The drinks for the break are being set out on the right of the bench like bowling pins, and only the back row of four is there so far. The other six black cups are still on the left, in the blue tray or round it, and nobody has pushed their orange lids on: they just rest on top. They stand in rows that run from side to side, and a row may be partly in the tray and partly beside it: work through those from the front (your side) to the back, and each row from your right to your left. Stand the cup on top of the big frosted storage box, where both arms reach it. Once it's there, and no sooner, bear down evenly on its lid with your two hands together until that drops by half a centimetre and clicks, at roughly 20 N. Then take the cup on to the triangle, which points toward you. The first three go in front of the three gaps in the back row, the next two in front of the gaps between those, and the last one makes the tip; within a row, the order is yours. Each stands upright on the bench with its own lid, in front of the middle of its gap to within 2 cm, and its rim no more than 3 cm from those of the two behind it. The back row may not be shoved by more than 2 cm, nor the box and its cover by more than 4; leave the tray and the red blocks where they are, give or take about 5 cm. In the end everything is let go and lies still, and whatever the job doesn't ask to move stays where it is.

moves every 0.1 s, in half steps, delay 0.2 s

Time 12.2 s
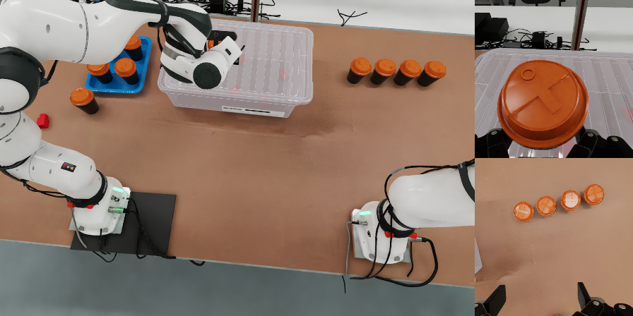C568 R667631416500600496597499475089e642591308 L493693430509562578599500488072e395594335

R491504503502494499460 L666520546502540499490
R481508507507488498460 L640528540504534499490
R456522516515470498460 L599548532504522499490
R434532518522456496460 L570566523506516500490
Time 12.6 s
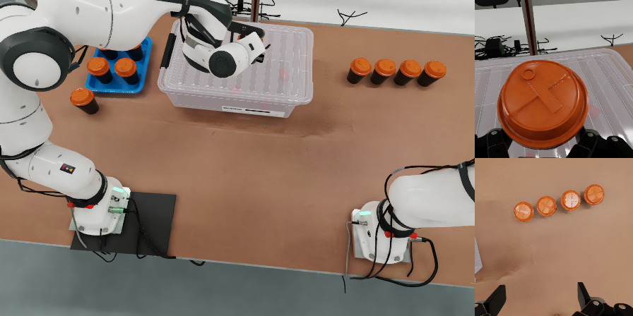C568 R667631416500600496597499475089e642591308 L516694435525563573595499468072e401602349

R412538513530444499460 L545560516506510500490
R400540505534438500460 L532548512504506499490
R396540500534436504466 L524530509505502497490
R396542498536436507482 L522516509507502496490
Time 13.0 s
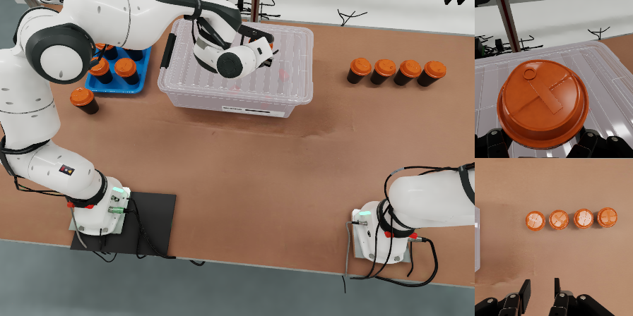C568 R658636424501600507600499497026e640590303 L526703438531564570591500459072e406610358

R398542498534436510490 L519510508507502496490
R399544503534436512500 L517510505506500495490
R400544505533434516500 L517510505506500495490
R402542508532434518500 L517510505506500495490
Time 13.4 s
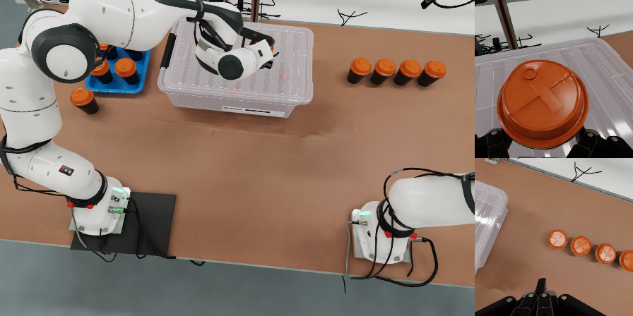C568 R643643428493597523595499531000e638588294 L527705438531564570591500459072e407611360

R403540508530436519500 L517510505506500495490
R405536511529436521500 L517510505505500497490
R404534513528436525500 L516510503503500497514
R402534519525436526500 L512510502502500499507
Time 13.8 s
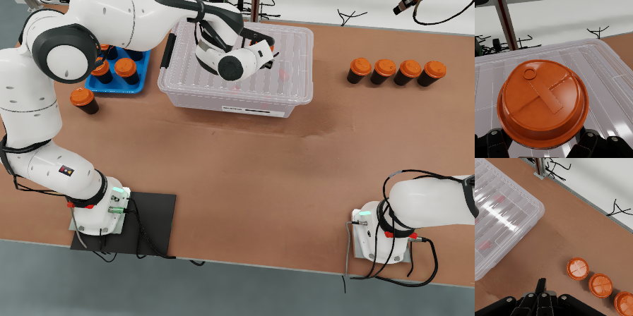C568 R627651432475591532579500561000e638588291 L527705438532563571591500459072e407612360

R404538527523438528500 L506510502501500498517
R405542536520438529500 L502508501500500500511
R404544540518438531500 L494488494500500500508
R402542541514436531500 L488470484
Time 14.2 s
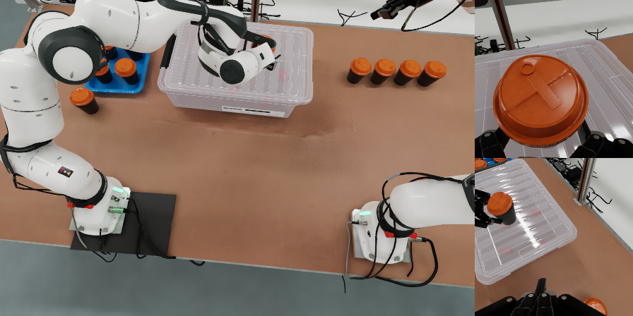C568 R612656433452582531554501584000e639588294 L529707438533562571591499459084e409613360

R398538546511434533500 L478450462
R393536549509434534500 L467436442
R379546549507438533500 L452420423504500501500
R365554547505444531500 L435414409
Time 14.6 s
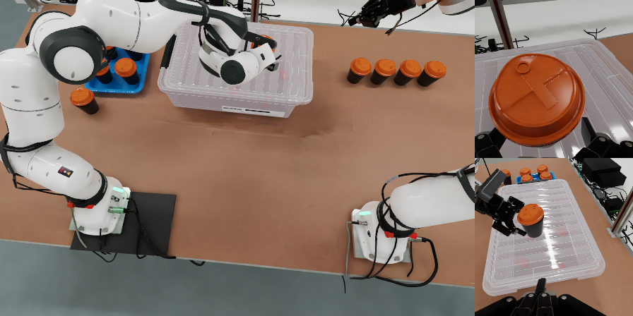C568 R597664436431571516524501597000e637591308 L531706437534562571591499458088e409612360

R355560536503458524500 L421410401504496501460
R350560526501468517500 L412412398504496501460
R364548513501480511500 L409418401504494501460
R383534506502490507500 L407426407505494504460
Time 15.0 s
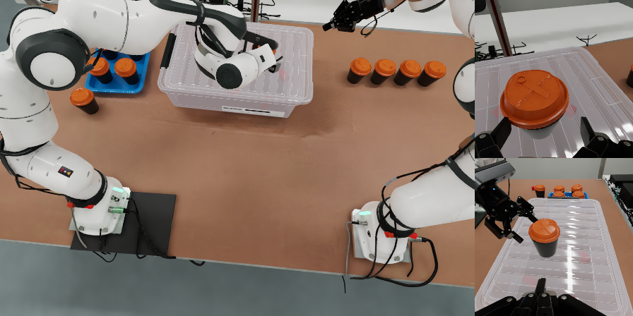C568 R578675440421561497497501600000e634598326 L530695427536559572590498456078e405605351

R418518509505496506500 L416444426503494503460
R445506508505500506500 L423460443503494505460
R472496510505500506500 L436480464501494504471
R486492512503502505500 L446494479499494504486
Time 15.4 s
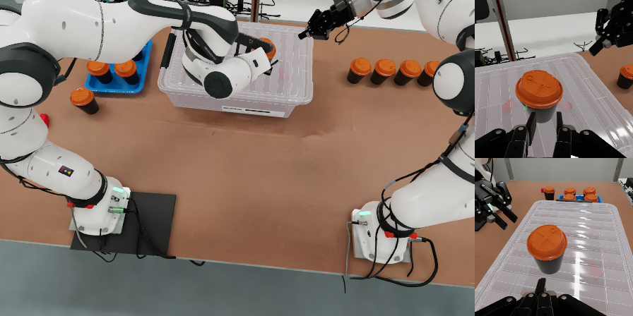C568 R561683439420559491490502600000e630603333 L524684415537557574590498456021e400596338

R492492512 L453502488497494503500
R494492513 L459504490495496503500
R494492513 L463502491497496503500
R494492513 L464500489497496503500
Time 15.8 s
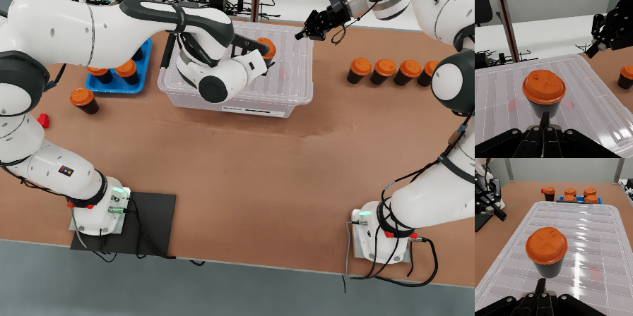C568 R559683439420559491490502600000e629603333 L521682413536556575590499457000e397594333

R495494511 L467496490
R495498509 L476490491
R498500506 L485488495
L494490498
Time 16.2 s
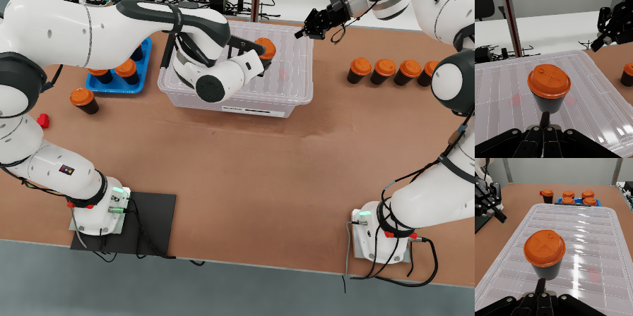C568 R558682440419558492491501600000e629603333 L518683412535558574591498459000e396593332

hold
L506502502
L505506504
L505506504
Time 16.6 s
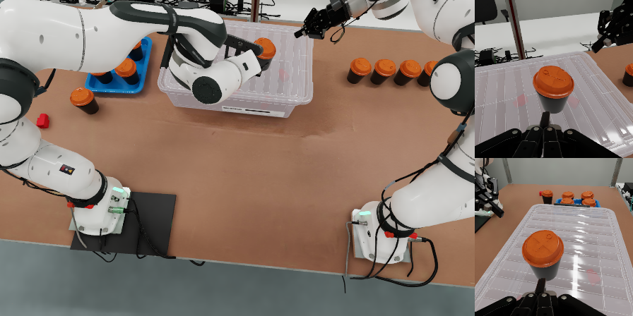C568 R558682441418557492491500600000e629604334 L516681411534557575591500459000e395592329

L508506502
L508506502
L508506502
L508506502
L508506502
L508506502
L508502502
L508498502
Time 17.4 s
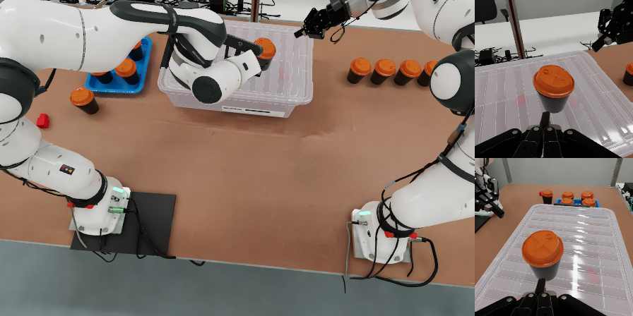C568 R558682441418557492491500600000e629604334 L516682411534557575591500458000e395592329

L506496502
L504496501
hold
hold
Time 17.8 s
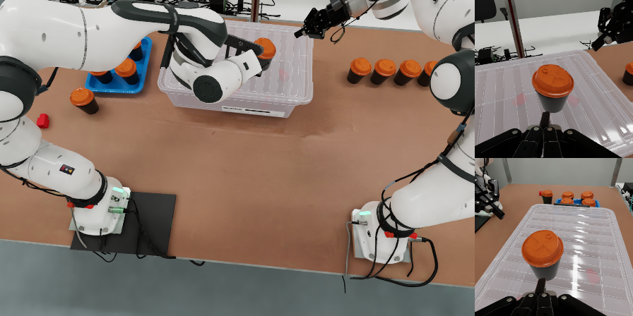C568 R558682441418557493491500600000e629604334 L517682412534558574591500458000e395593330

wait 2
R489500497 L504500507
R478498496 L509500519
R451498496 L520500546
R428498497 L527502571
R409500497 L534504594
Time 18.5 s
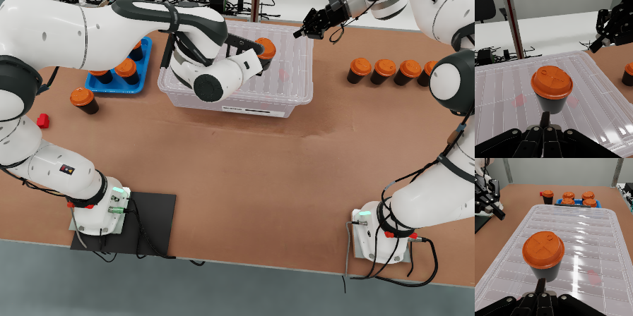C568 R557682440418557492490500600000e628604334 L517682412535558574591499458000e396593331

R398500498 L539508606
R403502502 L540510602
R415506506 L539510593
R440518511 L530520568
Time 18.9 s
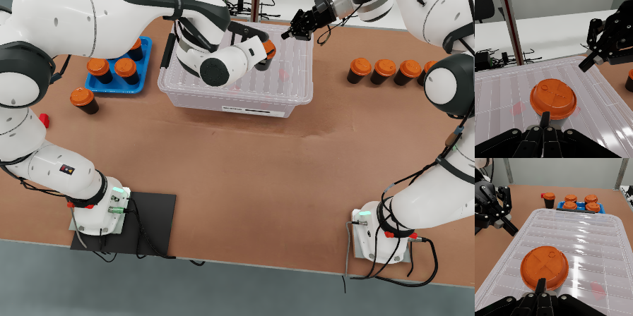C568 R544681438419557492489499599000e625604333 L521681424534559573591499458000e398596339

R461530513 L522526546
R481530515 L513524525506498502500
R489526515 L509518513506498500500
R492520514 L506508506508498500500
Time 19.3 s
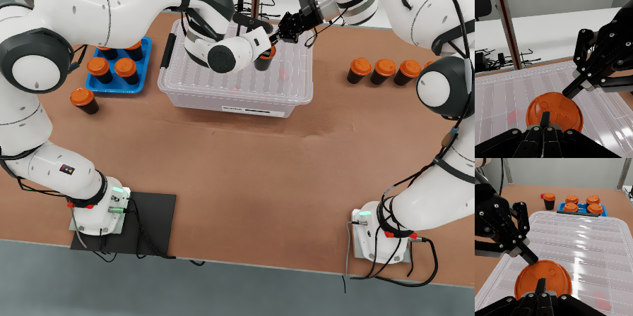C568 R535683437419558492489499599000e622605334 L525685433535560572591498458000e401601348

R492516512 L505504506509498498500
R493514508 L503504505509496498500
R494518506 L501510502507496498500
R494522506 L501514502505496497500
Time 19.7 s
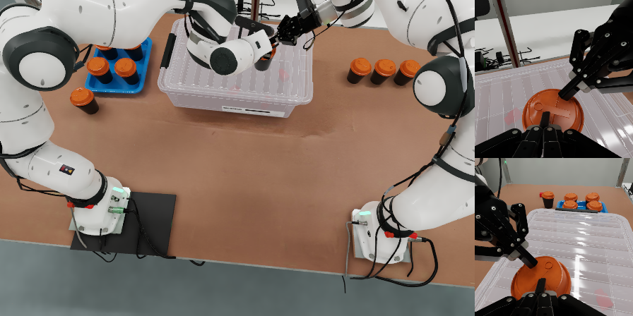C568 R535687438419558492490501600000e621607336 L526688434535560572590500457000e402603351

R496524505 L501516502505496497500
R496524505 L501516502505496497500
R497522503 L501516504503496497500
R497522503 L499514504
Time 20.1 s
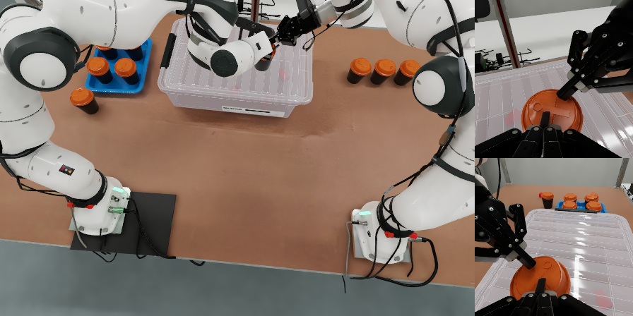C568 R535687438418557492491501600000e621607336 L526688434535559573590500457000e403603351

R497522503 L499514504
R497522503 L499514504
R497522503 L499514504
R498520501 L499514502
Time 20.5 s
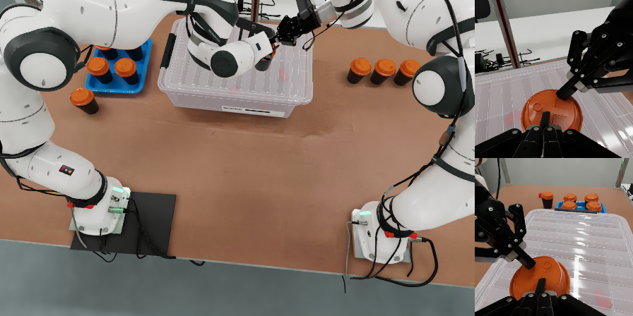C568 R535687439418557492491500600000e621607336 L526689434535559573590500457000e403603351

R498516499 L500514500
R498510499 L500510500
R499506498 L500504500
R499506498 L498506499
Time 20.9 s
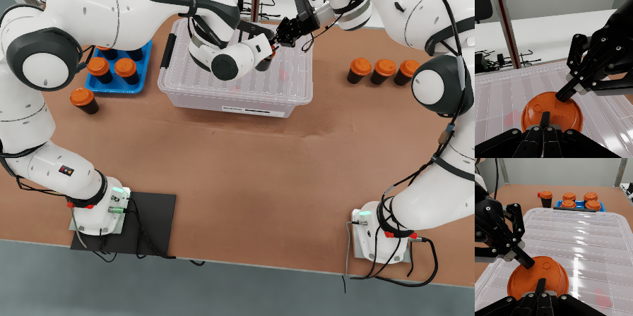C568 R534689439418557493491500600000e621608337 L526690434534557574591500458000e404604351

R499506498 L498506499
R499506498 L499506498
R499506498 L499506498
R499506498 L499506498
R499506498 L499506498
R499506498 L499506498
R499506498 L499504498
R499506498 L499504498
R499490498 L499490498
R499476498 L499476498
R499450498 L499452498
R501426496 L499428498
R518420495 L485420493499496502500
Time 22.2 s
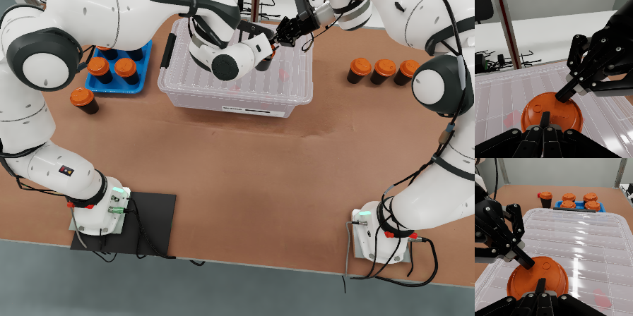C568 R534689439418557493491500600000e621608337 L526689434534557575591499459000e404604351

R538418491 L471412491501494502500
R559438484499500498540 L432424484503482503500
R575458481497500497540 L394438478503472503500
R575486479497500497540 L345456468503458505540
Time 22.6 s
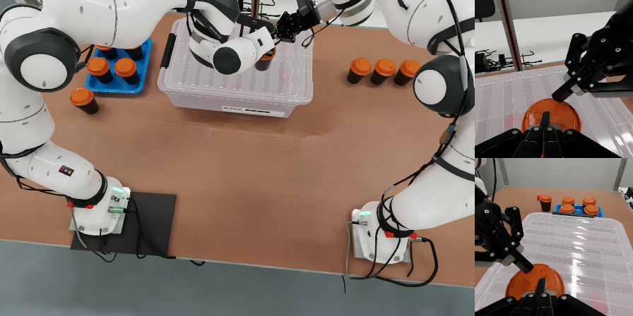C568 R534684440418556493491499600000e622607337 L526685435533558574592497461000e403602349

R570504475497498497540 L308464459503446503540
R558514476499496496540 L282466453503440503540
R547518477499496498540 L273466450505436504540
R539520481501498498536 L269466449505436504540
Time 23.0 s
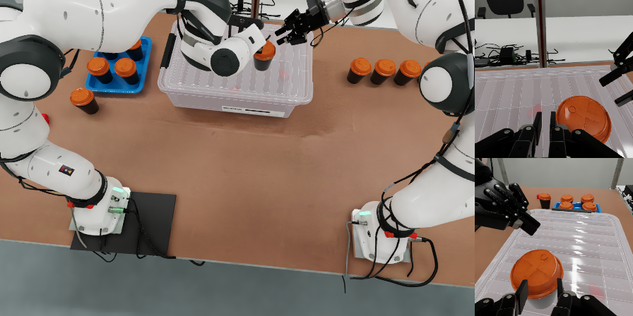C568 R542686441418556493492500600047e625606336 L510683434517559579598498480021e399597341

R538524486501498498523 L269468449506436502540
R536526492501500498510 L271470449506436502537
R534528500 L272472452506436502524
R530522503 L274474453504434501512
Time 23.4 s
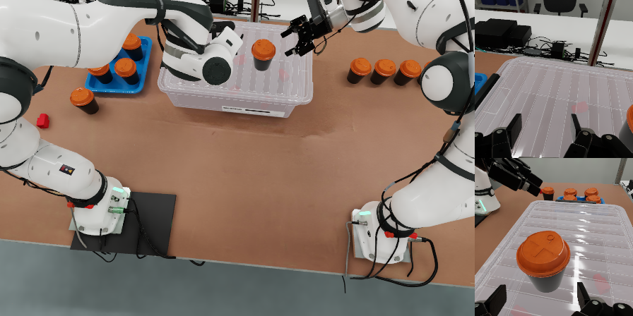C568 R547694438418557492491501600088e626606337 L481683429490559580599500512071e393591326

R526514504 L278476454504436499500
R520498504 L282476453504436499500
R513484504 L283478451504436499500
R511474503 L285480450504436499500
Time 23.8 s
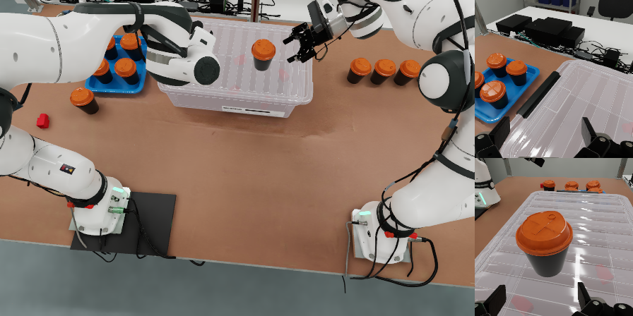C568 R550701438419558491490501600089e626608339 L451684424464558573590501544089e388589315

R509470505 L288482448503436497500
R510470503 L290484447503436497500
R506472500 L293484446503436497500
R503476497 L297494445503438497500
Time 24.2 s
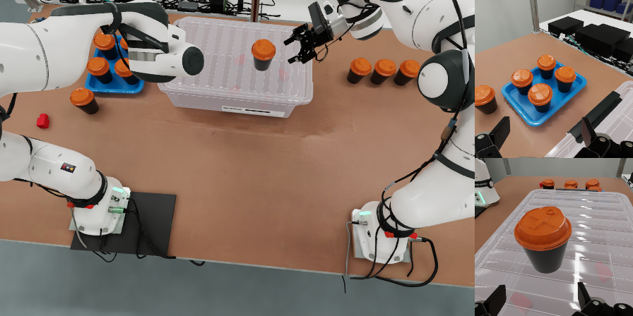C568 R551702438419558492491501600089e626608339 L422684420441557558571502570089e385589308

R500486492 L302504442504438495500
R498496491 L314528444504442495500
R498504491 L327546443502446494500
R498508493 L351574447502456494500
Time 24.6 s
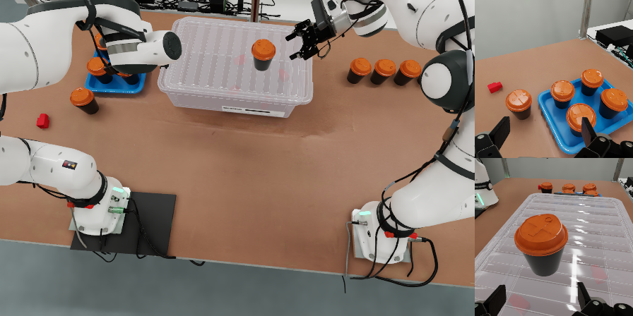C568 R552698439418557493491499600089e627607338 L392685416426556537546501589089e383589305

R499506496 L371594450501464496500
L402620464501474496500
L423634477501484496500
L448646486501492496500
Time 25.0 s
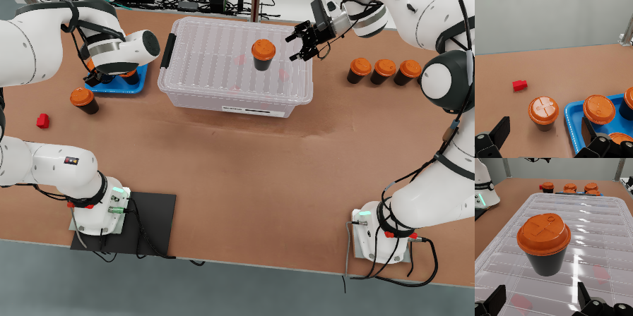C568 R551699438418557493491500600089e626607338 L370696410420556520524501597089e383589308

L463650491
L477650493499500496500
L487648496499504496500
L492632498499504496500
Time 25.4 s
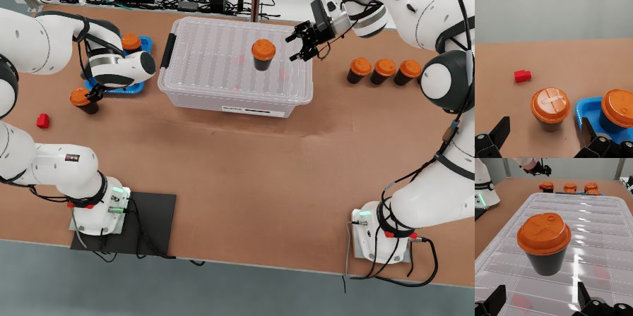C568 R551699438419558493491500600089e626607338 L362717408419556517520500598089e383590324

L496618501499504496500
L496584505
L497556510
L495524509
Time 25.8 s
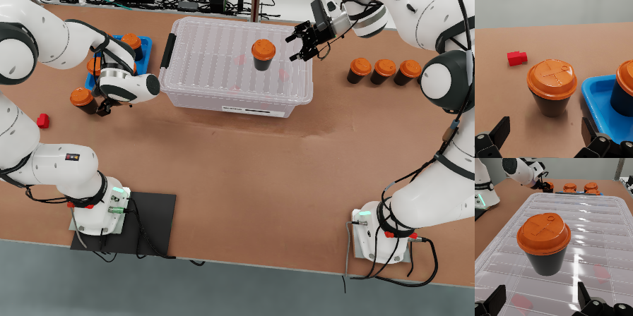C568 R551699438419558493491500600089e626607338 L361738406420556520524500597089e382595343

L495502511
L493488508
L491484508
L490484505
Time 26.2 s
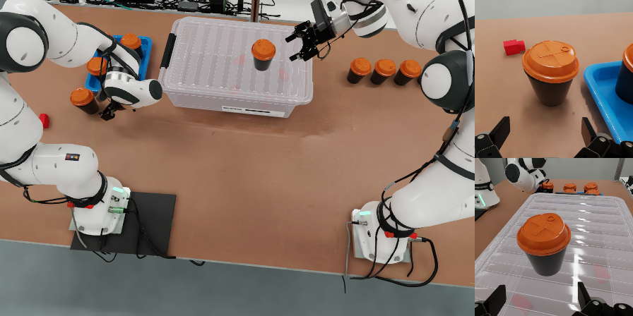C568 R551699438419558493491500600089e626607338 L362745407420557519524501597089e382599352

L491484503
L491484502
L493486502
L498486501
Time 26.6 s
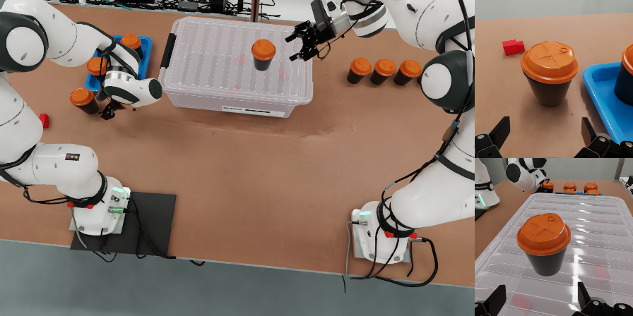C568 R551698438419558493491500600089e626607338 L361745407420557519523500597089e382599352

L500490500
L501492496
L500496492
L500500492
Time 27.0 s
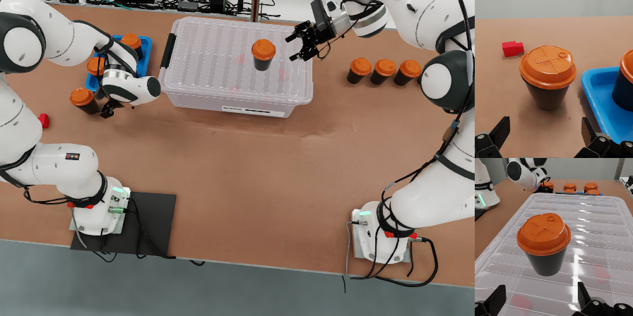C568 R551698438419558493491500600089e626607338 L360743408420557519523498597089e381598351

L500500494
hold
hold
hold
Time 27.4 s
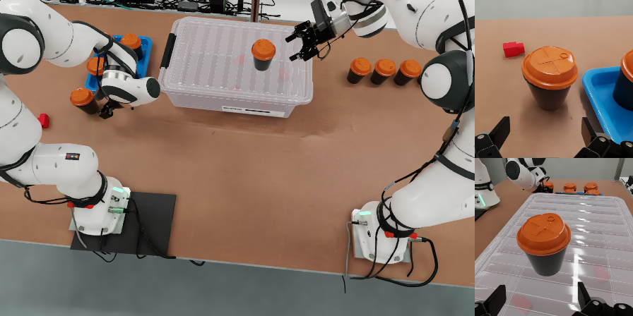C568 R551698438419558493491500600089e626607338 L360743407421557520523499597089e381597350

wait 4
R490504499 L493504504
R480506498 L484506506
R463512497 L467512511
R449516497 L454518513
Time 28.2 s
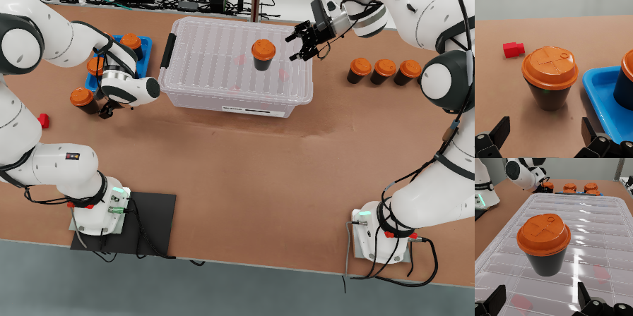C568 R551698438419558492491500600089e626607337 L360743407421557520524499597089e381597350

R440520499 L444524512
R435524499 L443528510
R447526503 L454528507
R460524507 L465530504
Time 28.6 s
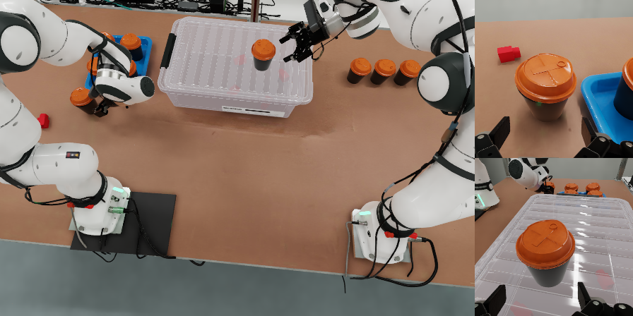C568 R544699437419558492491500600089e624607337 L354743410421557521524499597089e379597350

R476520511 L481528501
R485516514 L492526500
R491512516 L496526499
R492512514 L498524499
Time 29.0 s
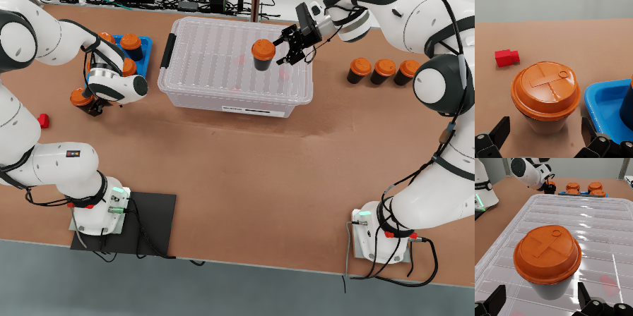C568 R539701435419559492490500600089e622608337 L349744411421557520524499597089e377597350

R492512514 L496524499
R490512512 L496524499
R485512508 L489524503
R482508505 L483522507
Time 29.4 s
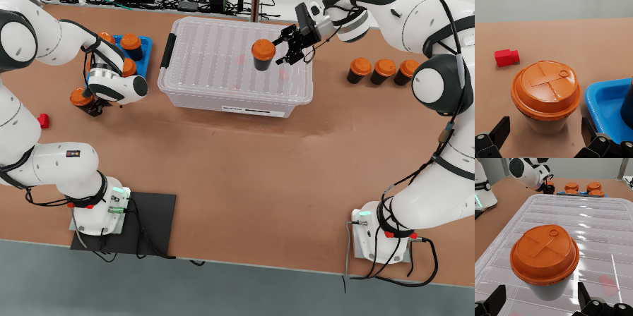C568 R539701436419558493491500600089e622608338 L349744411421557521524499597089e377598351

R475506501 L477518514
R471504498 L472514517
R470504497 L470512516
R470506495 L471510514
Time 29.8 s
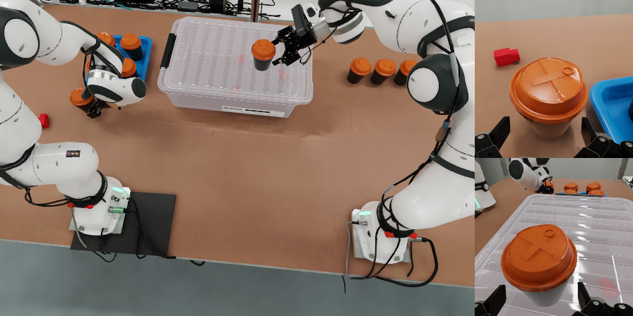C568 R535703437419558493491500600089e621610340 L346747410421557520525501597089e376599354

R478504496 L479508513
R486502498 L488506511
R494500498500500500492 L497504510502498499492
R496498499500500500492 L499502510504500499492
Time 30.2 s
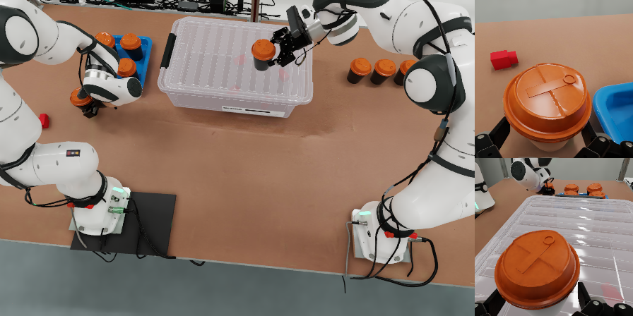C568 R531704437418557492491500600089e620611341 L342748411421558519524501597089e374600355

R499498498500500500488 L500502508504500499489
R499498498500500500495 L500502508
R499498498501500498491 L498502506502498501492
R499498498501500498495 L499502504502498501495
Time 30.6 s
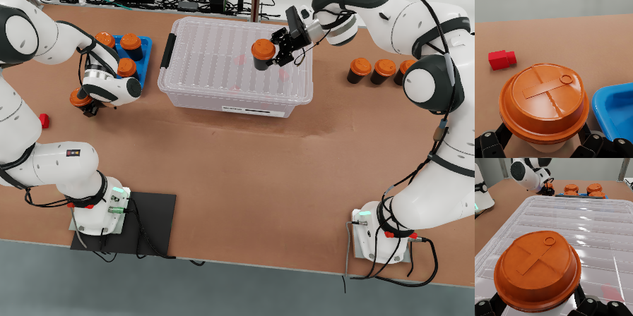C568 R531704437418557493491500600079e620612341 L341749412421558520525501597079e374600355

R499498498501500498476 L499502504500498500477
R501500496501500498481 L498502501500498500481
R503490497501500498460 L498488499500500500460
R503480497501500498460 L499474498500500500460
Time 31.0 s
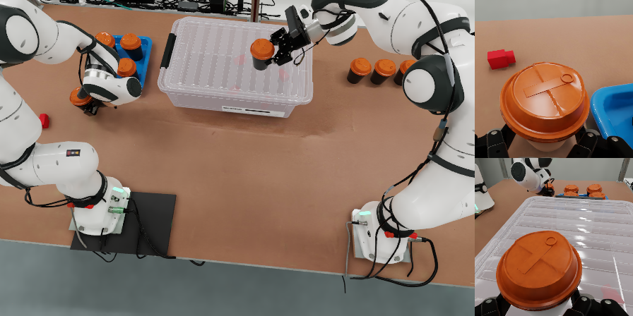C568 R530704437418557493491500600072e619612341 L341749413421558520524500597072e374600356

R505458497500500500460 L499448498500500500460
R506440495 L501420498
R509438492 L501414496
R510444488 L503414490
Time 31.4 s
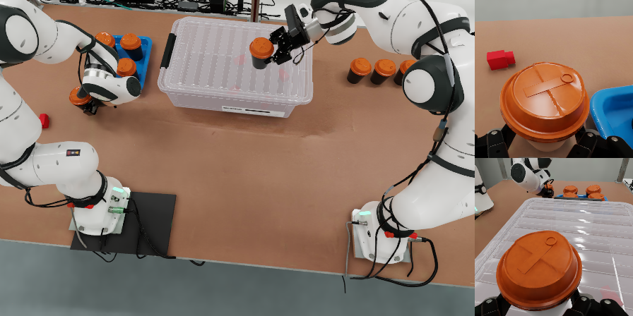C568 R529702438418557493492500600072e619611341 L341748413421557520524499597072e374600355

R513462485 L504434480
R513478483499494496490 L504452472
R515490484499494496490 L505468468
R515494484499494496490 L505476470494498500490
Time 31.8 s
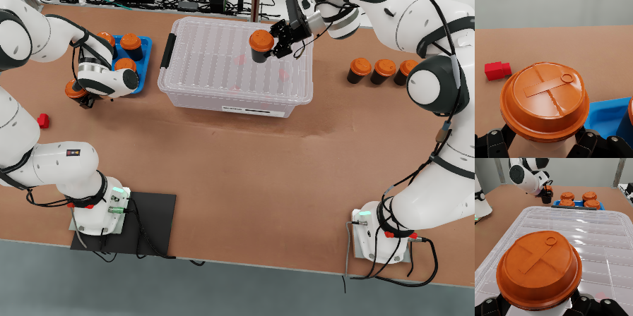C568 R529696439417556495493499600072e620610339 L340740417421557522524497597072e375597349

R515494484499494496490 L506478473494498500490
R515494484499494496490 L506478475494498500490
R512492487 L506476481
R509492490 L502476488
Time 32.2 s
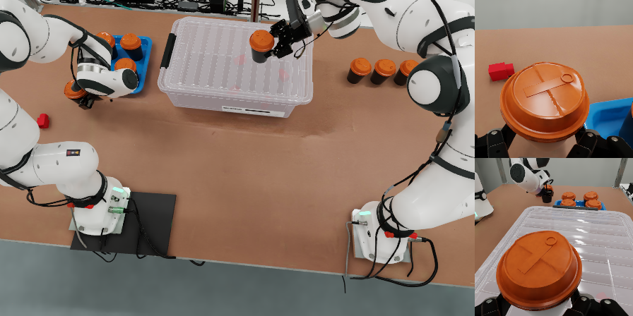C568 R529695438417556494492499600072e620609339 L340740415421557521524498597072e375596347

R507494492 L499480496
R504500493 L498488499
R502504494
R502506494 L499504502
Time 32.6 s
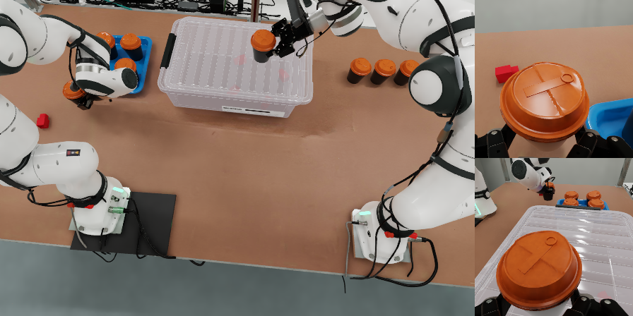C568 R530694437418557492490500600072e620609338 L341736412420557520524500597072e376594343

R501504496 L501508502
L501508502
L501508502
L501508502
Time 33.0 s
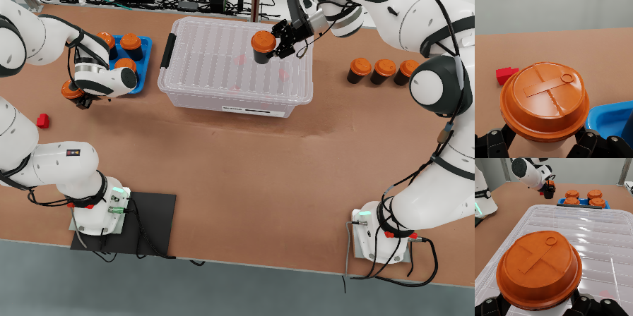C568 R530695436419557492490500600072e620608338 L341735412420557520524500597072e376594342

L501508502
L501508502
L501508502
L501506502
L501506502
L501504504
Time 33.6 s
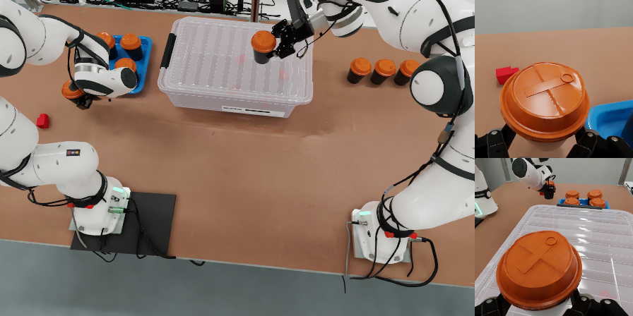C568 R531694436419557492490500600072e620608338 L341736412420557520524500597072e376594342

L500502506
L500500506
L500500506
hold
